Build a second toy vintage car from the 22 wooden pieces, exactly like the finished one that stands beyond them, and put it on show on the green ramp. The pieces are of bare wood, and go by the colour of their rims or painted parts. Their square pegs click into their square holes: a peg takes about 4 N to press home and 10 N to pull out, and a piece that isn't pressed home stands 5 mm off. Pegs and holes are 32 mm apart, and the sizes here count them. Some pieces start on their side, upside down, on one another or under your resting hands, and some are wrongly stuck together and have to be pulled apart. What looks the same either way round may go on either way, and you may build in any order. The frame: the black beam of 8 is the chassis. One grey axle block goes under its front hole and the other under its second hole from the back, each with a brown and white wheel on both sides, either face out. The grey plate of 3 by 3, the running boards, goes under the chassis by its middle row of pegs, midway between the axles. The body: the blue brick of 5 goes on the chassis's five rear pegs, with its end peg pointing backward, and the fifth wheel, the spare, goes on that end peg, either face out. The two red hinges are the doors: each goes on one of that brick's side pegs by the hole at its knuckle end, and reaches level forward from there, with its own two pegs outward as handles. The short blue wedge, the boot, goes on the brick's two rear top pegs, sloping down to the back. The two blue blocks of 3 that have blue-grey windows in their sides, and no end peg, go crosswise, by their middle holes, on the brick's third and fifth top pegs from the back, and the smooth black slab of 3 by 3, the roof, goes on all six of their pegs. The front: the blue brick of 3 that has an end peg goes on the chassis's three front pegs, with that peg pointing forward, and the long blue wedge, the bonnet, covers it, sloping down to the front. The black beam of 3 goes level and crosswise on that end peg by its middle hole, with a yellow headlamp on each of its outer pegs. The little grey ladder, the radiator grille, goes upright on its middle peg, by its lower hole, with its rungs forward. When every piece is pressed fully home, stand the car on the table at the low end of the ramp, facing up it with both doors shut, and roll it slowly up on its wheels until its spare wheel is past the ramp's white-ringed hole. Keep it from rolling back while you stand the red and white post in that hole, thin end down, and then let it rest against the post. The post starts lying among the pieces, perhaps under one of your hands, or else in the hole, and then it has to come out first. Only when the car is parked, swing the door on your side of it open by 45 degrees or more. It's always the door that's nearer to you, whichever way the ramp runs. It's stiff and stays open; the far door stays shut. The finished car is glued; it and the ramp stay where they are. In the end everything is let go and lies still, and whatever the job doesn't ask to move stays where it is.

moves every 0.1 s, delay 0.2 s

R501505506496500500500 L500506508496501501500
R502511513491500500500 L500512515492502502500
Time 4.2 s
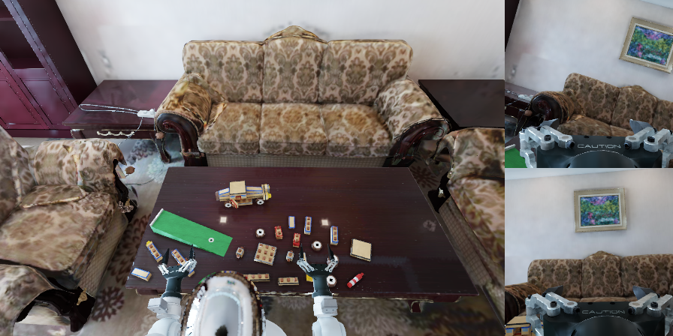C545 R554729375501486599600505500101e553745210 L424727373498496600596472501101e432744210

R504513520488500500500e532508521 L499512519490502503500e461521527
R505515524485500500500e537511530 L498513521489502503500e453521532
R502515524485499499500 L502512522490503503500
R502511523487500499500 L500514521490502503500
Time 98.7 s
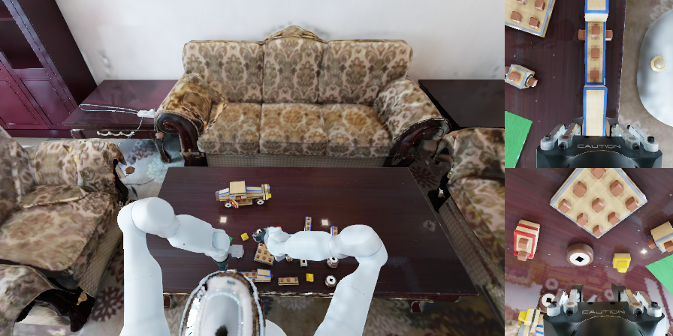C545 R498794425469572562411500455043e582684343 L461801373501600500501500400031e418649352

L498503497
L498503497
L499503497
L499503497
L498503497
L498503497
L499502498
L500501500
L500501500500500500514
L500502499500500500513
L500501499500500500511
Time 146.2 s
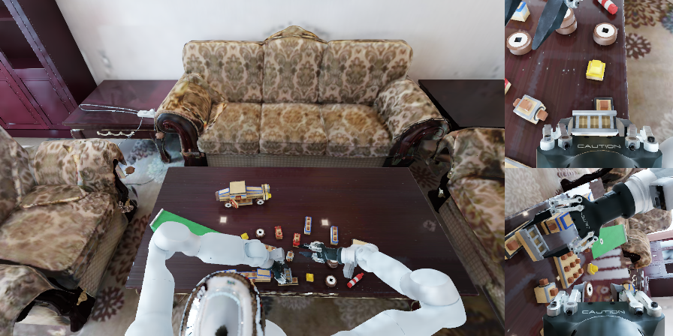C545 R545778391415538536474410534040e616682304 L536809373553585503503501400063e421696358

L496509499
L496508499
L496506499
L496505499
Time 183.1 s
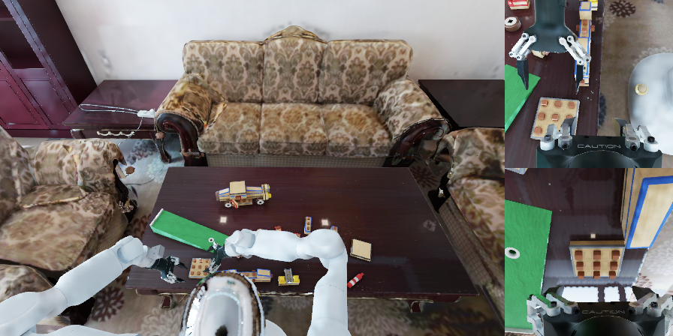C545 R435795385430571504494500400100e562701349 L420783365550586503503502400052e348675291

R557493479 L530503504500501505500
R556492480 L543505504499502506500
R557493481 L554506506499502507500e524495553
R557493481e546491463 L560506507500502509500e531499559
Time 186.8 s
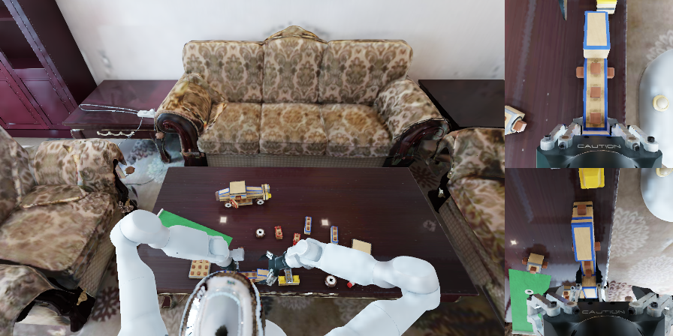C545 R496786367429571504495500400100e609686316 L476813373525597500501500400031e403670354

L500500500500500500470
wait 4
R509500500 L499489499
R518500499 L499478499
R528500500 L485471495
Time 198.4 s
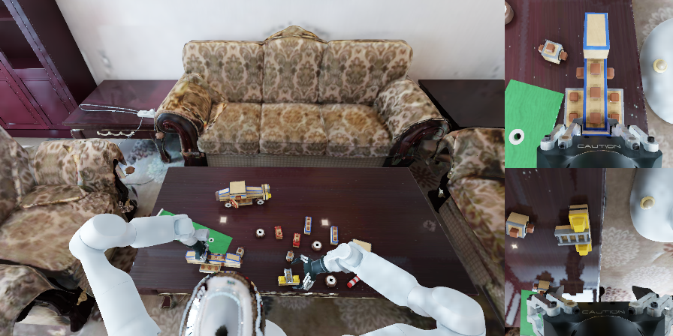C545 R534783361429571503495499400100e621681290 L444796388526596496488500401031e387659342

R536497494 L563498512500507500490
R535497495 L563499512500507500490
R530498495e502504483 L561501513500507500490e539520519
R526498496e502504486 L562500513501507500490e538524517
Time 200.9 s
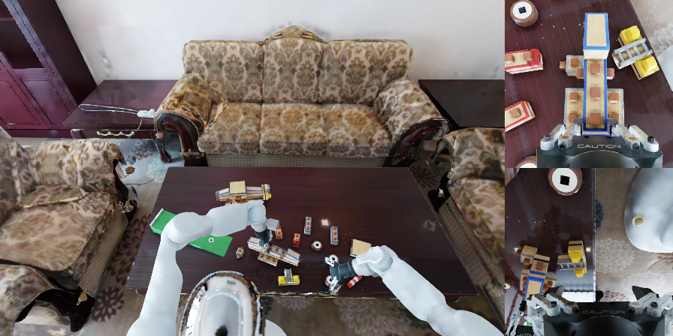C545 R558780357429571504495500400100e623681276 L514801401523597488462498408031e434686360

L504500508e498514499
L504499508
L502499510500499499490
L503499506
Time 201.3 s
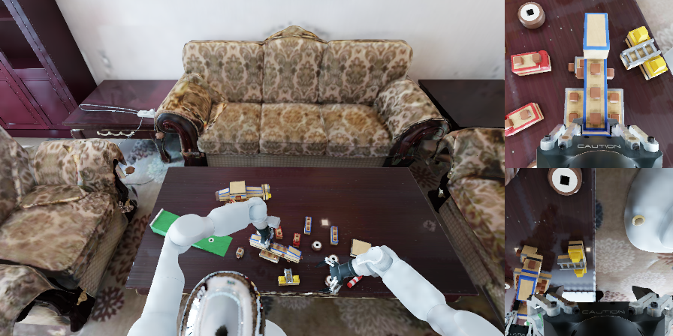C545 R558780357429571504495500400100e623681276 L516801404524596489461499408031e435690360

L503500505
L504501505e502511499
L503501505500501499490e500512499
L502500502
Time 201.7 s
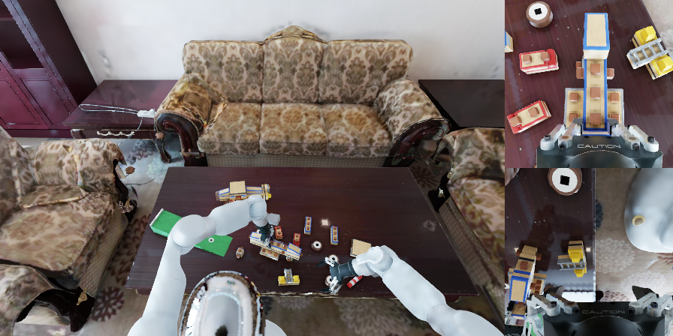C545 R558780357429571504495500400100e623681276 L516800407525596489462499408031e437691360

L501499502
hold
hold
hold
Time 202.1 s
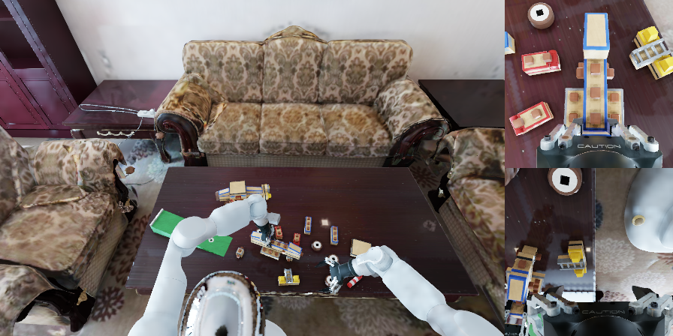C545 R558780357429571504495500400100e623681276 L517801408525596489461499408031e437694359

hold
L500501499
L500501499501499500490
L500502500
L499503499
L499503500
L499504500e497510499
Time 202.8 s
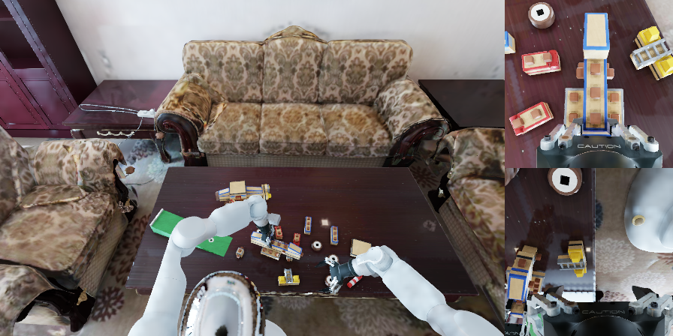C545 R558780357429571504495500400100e623681276 L517801408526596490462500408031e437694359

L499504501e497511498
L500503500
L498503501
L497502501
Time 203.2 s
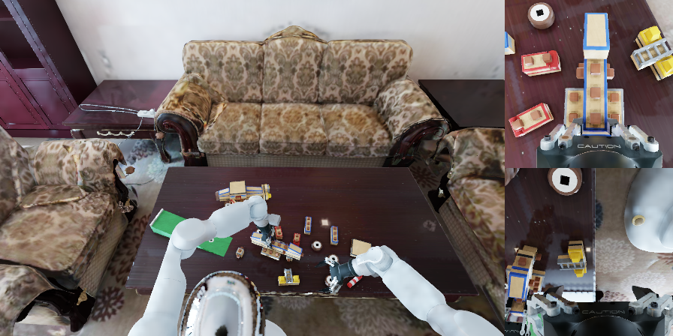C545 R558780357429571504495500400100e623681276 L518802408526596490461501408031e436697359

L497502501
L498502500
L497502500
L498502500
L498502500
L498502500
L498501500
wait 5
L499501500
L499502500
L499503500
L499503500
hold
hold
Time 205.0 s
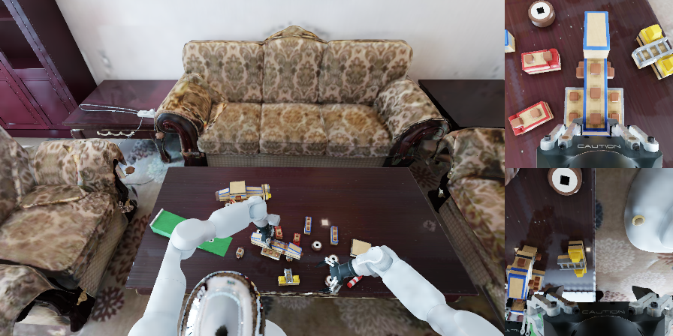C545 R558780357429571504495500400100e623681276 L517803408526596490462501408031e436697359

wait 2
L500502499
L500502499
L500503499
L501503499
L501502499
hold
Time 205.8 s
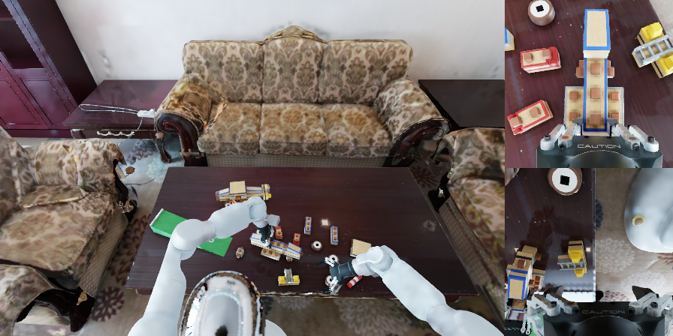C545 R558780357429571504495500400100e623681276 L517804408526596490462501407031e436698359

L502499499
L502500499
L502500500
hold
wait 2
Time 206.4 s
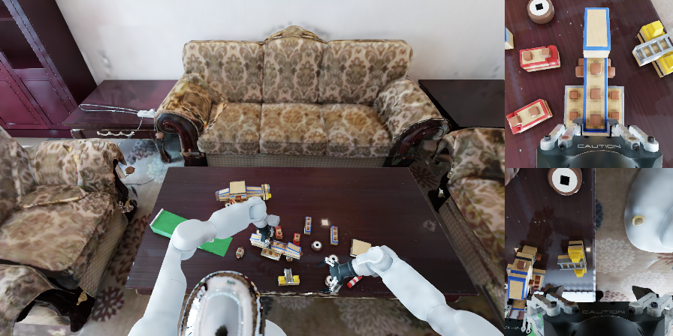C545 R558780357429571504495500400100e623681276 L517804408526596490462500407031e436698359

hold
hold
L501500499
L500501499
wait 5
L500500500
L501500500
L501498500501500502490
L501495500502500504490
L501492500503501506490
L501490500503501506490
L500492501502501505490e503499500
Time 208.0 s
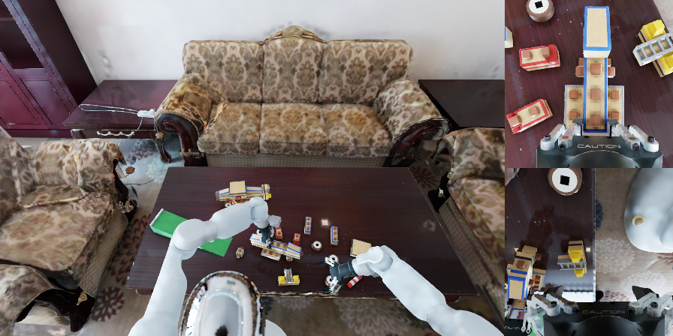C545 R558780357429571504495500400100e623681276 L517804408522597492462501407031e437697359

L499493502502500504490e501502500
L501495502
L501496502
L501497502
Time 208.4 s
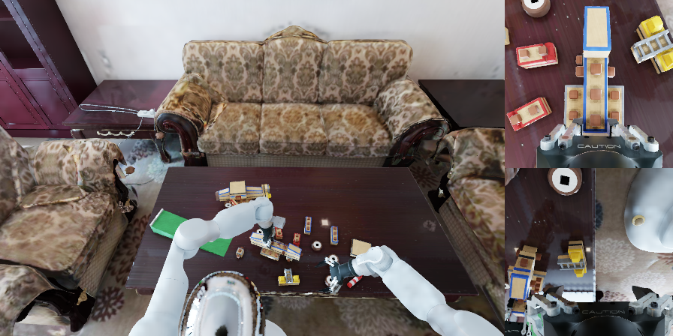C545 R558780357429571504495500400100e623681276 L516802408515599494462500408031e439696359

L501497502
L501497502
L501497502
L501497502
L501497502
L501498502
L500499501
L500499501
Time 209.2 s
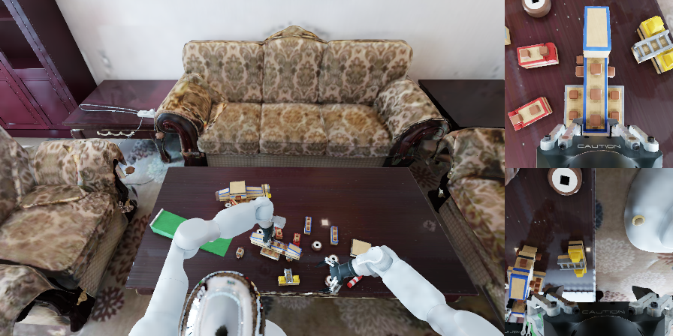C545 R558780357429571504495500400100e623681276 L516802408515599494462500408031e439696359

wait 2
L500499502501501501490
L500500502
hold
L498503500
L498505499
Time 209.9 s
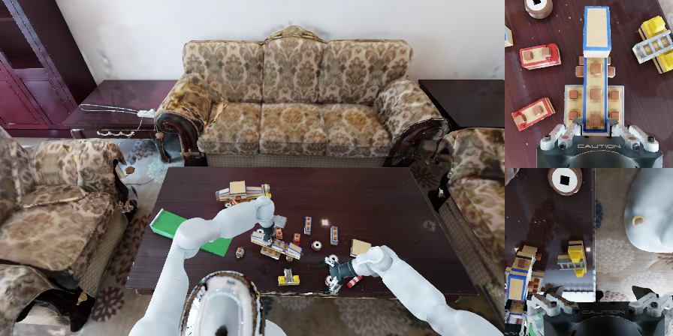C545 R558780357429571504495500400100e623681276 L517801409515599495461501408031e440696359

L499506499e498509499
L499506499e499510498
L500503499
hold
hold
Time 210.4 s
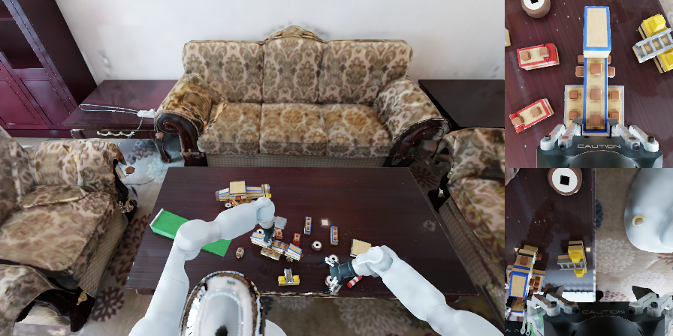C545 R558780357429571504495500400100e623681276 L517802408514599495460501408031e440698359

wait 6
L499503499
L499505499
L499506500
L499507500
L499506499
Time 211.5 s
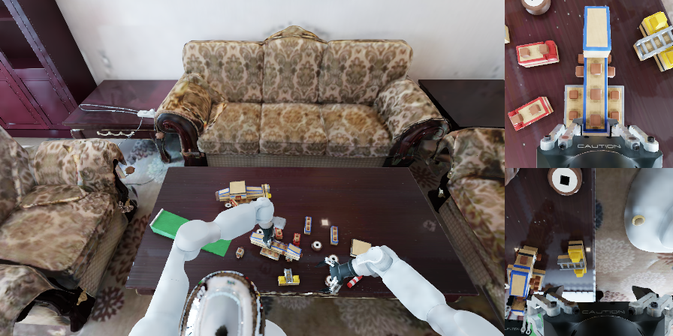C545 R558780357429571504495500400100e623681276 L516803409514599495461501408031e440699359

L499503499
hold
hold
hold
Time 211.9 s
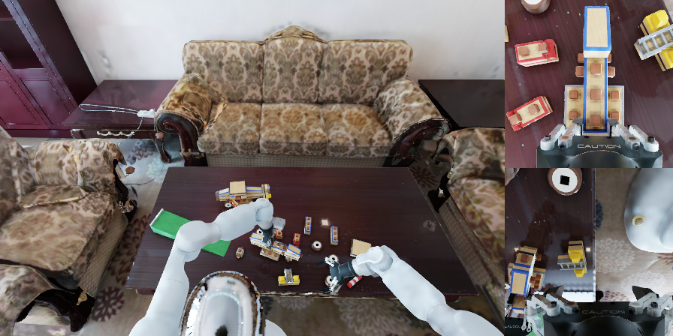C545 R558780357429571504495500400100e623681276 L516805409515599495461501408031e439699358

hold
hold
L500502500
L500502500
L500502500
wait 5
L500500499
L499490499500499500490
L498480498500498500490
L488469489499490498490
L480462481500482496490
L472472471500482495490e438467498
L473482464499483494490
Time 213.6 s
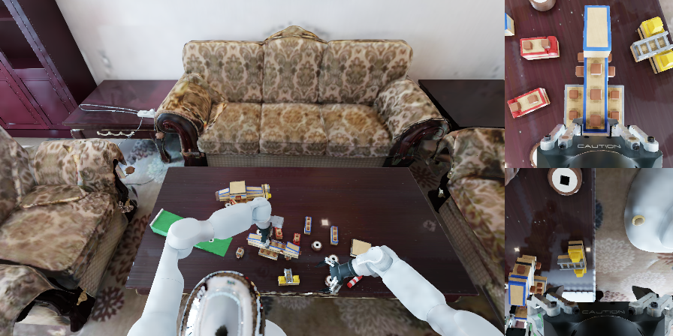C545 R558780357429571504495500400100e623681276 L511798406515599497473501404031e431694359

L465498462499482496490
L457509461499478497490e460459487
L463517465498482497490e465487488
L479519473498487497490
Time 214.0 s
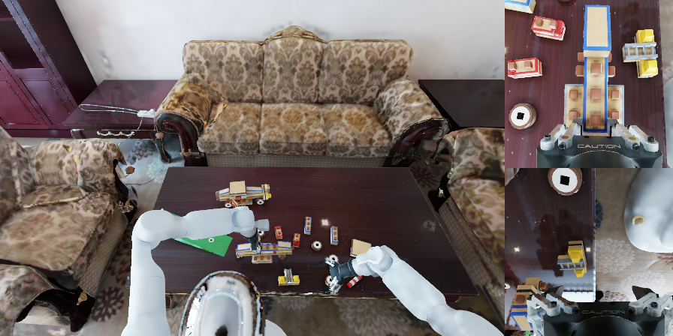C545 R558780357429571504495500400100e623681276 L499793394524597503503502400031e411678357

L492517485498492497490
L497515491499496498490
L502511499e509492503
L502510500e516486505
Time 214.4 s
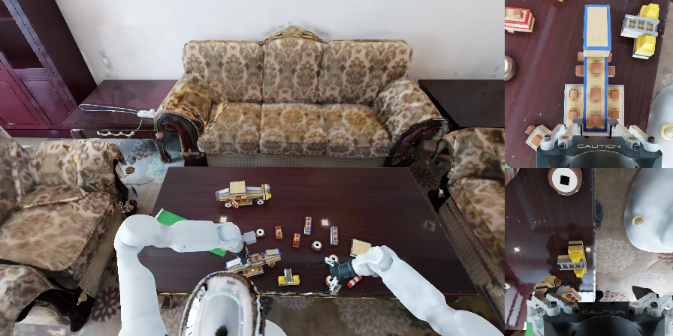C545 R558780357429571504495500400100e623681276 L489802385525597505521500402031e401678354

L501504504
L500498505
L502496504
L503496503
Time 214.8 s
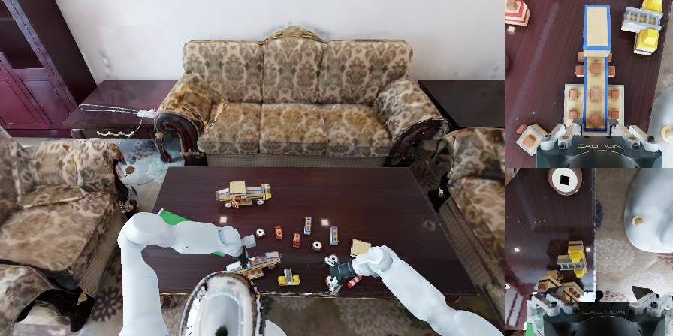C545 R558780357429571504495500400100e623681276 L489807384525597505521499402031e404677355

L503496503
L503496503
L503496502
L502497502
L501498501
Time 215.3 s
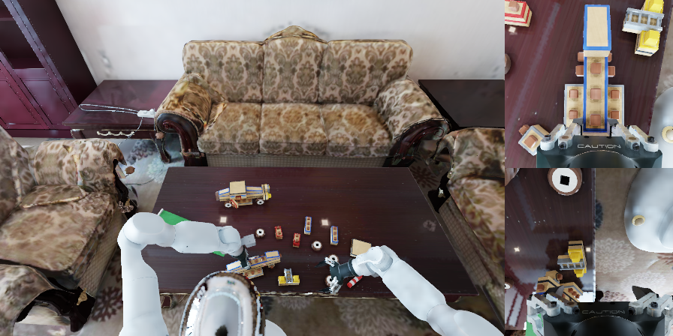C545 R558780357429571504495500400100e623681276 L489806384526597505522500402031e404676355

hold
hold
L500503500
L500506500
L499508500e515491504
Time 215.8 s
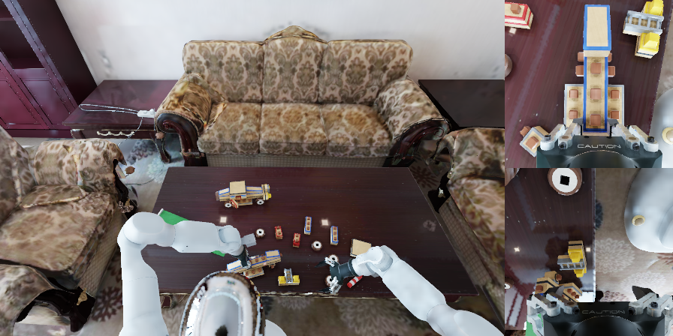C545 R558780357429571504495500400100e623681276 L490806385526596506522500402031e405676355

L499508499e519486505
L497505501
L497503501
L497503501
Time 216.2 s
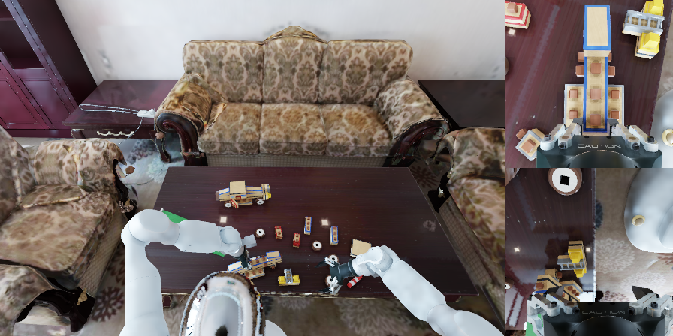C545 R558780357429571504495500400100e623681276 L490807385527596505522499402031e409673356

L497503501
L497503501
L497503501
L497503501
L497503501
L497502501500501501514
L497502501500501501509
L497503500500500501507
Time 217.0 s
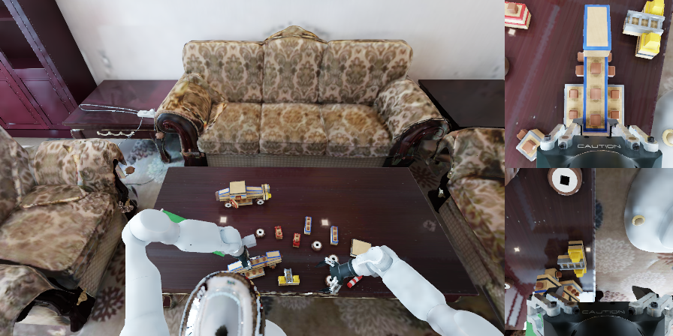C545 R558780357429571504495500400100e623681276 L490807385527596505521499402031e409673356

L498502498
L498502498
L499501498
hold
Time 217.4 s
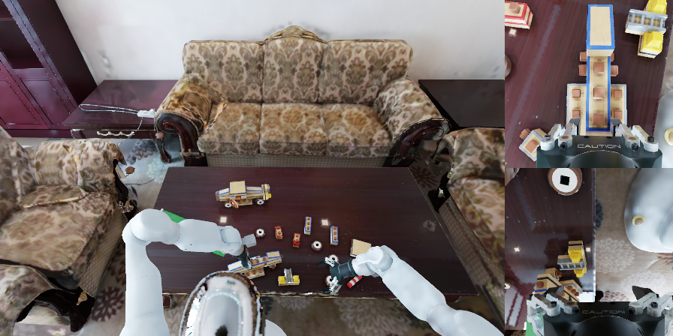C545 R558780357429571504495500400100e623681276 L490808386526596506521500402039e409673356

L497489498
L494478498
L492470499
L492467497e498463491
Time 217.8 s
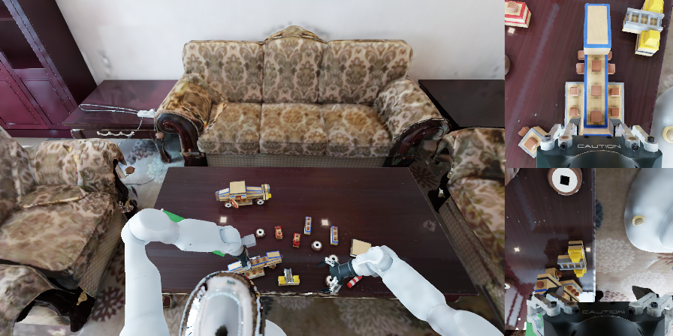C545 R558780357429571504495500400100e623681276 L489805385526596505521500402039e409670356

L491466500500496500510e501460490
L487468504501493501510
L483480512500482501507
L482489521499472501500e496490495
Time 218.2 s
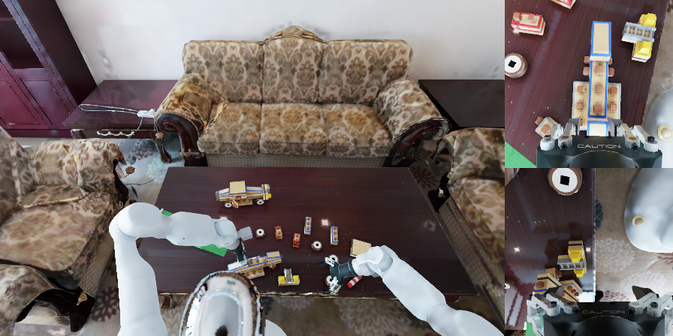C545 R558780357429571504495500400100e623681276 L485791385526596507525500403044e407658352

L485497525499468501500e505494500
L484502530501466502500
L486512523501467501500
L491519517501468500500
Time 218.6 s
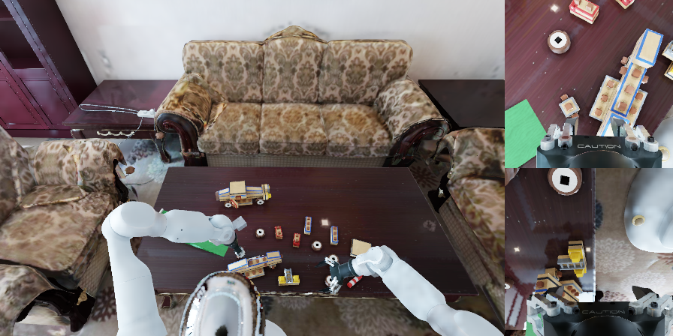C545 R558780357429571504495500400100e623681276 L478788394519597515563500422048e405654350

L495521512501476499500e510516508
L498520510502483499500e508516507
L497519509501491500500
L501519505
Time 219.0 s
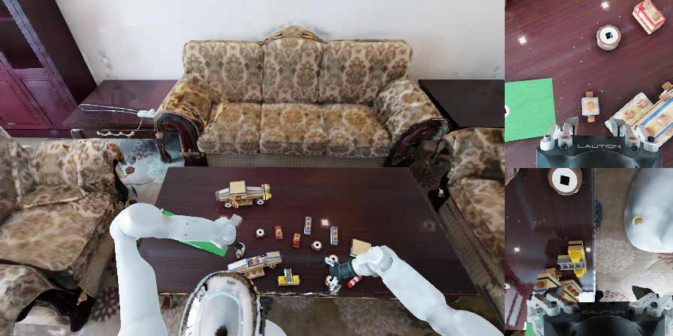C545 R558780357429571504495500400100e623681276 L474795401511597523589501454048e407660353

L502509505
L501503502
hold
hold
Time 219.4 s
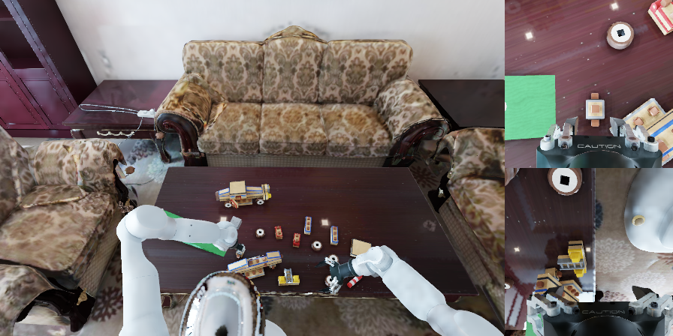C545 R558780357429571504495500400100e623681276 L474801402510597523591501458048e409665355

hold
hold
L503507502
L505514504500499500500
L503511503
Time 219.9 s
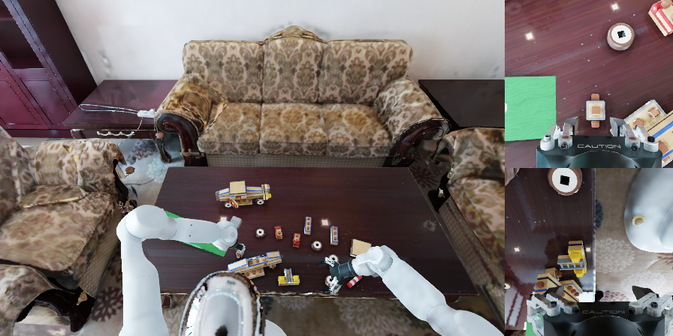C545 R558780357429571504495500400100e623681276 L474802403510597524591501458048e409666355

L502509504e497513501
L502509504e496515501
L500510502
L500506503
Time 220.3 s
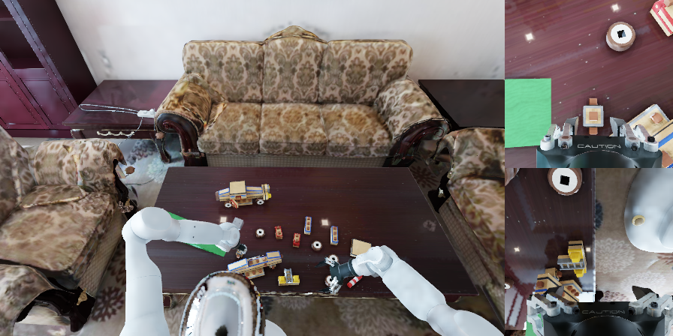C545 R558780357429571504495500400100e623681276 L476806404510597524591501459048e411670356

L500506502
L501507502
L501507502
L501507502
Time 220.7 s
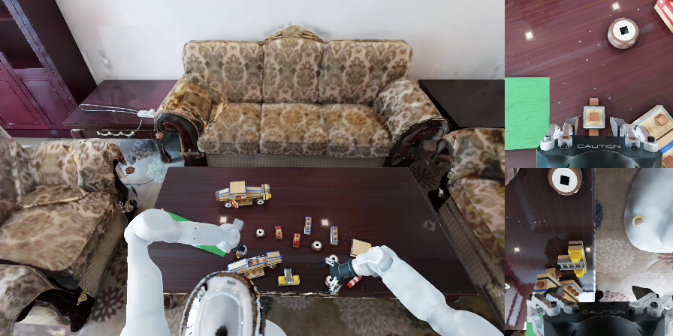C545 R558780357429571504495500400100e623681276 L476810405510597524591501459048e411674357

L500505501
L499502501500500500460e496505499
L499500501500500500460e496504499
L499500500499499499462
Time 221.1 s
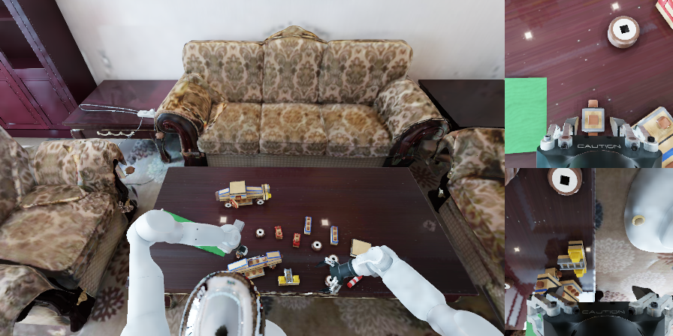C545 R558780357429571504495500400100e623681276 L476812405510597524591500459043e412676357

L500499500500499500470
L499500500500500500470
L500500500500500500470
hold
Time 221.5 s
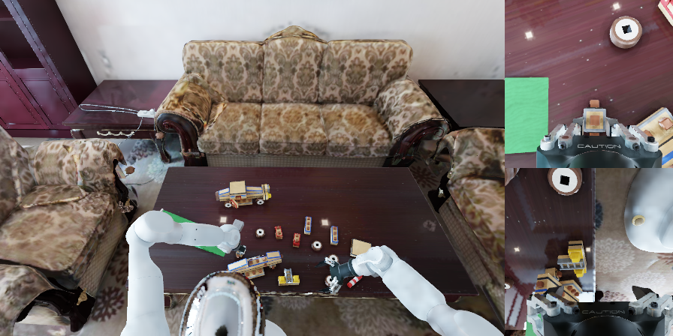C545 R558780357429571504495500400100e623681276 L476812406510597524591500460031e411676357

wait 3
L498490503500498500490
L496480506500496500490
L495484511500495499490
L495494510500495499490
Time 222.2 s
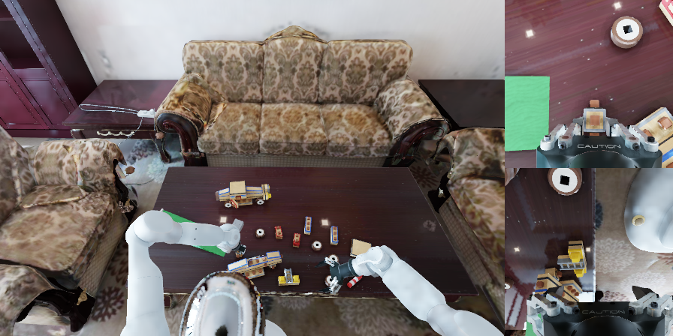C545 R558780357429571504495500400100e623681276 L475810406509597524592500462031e410676357

L493500509500495500490
L495500507500496500490
L498503504e495509499
L499506502e495511500
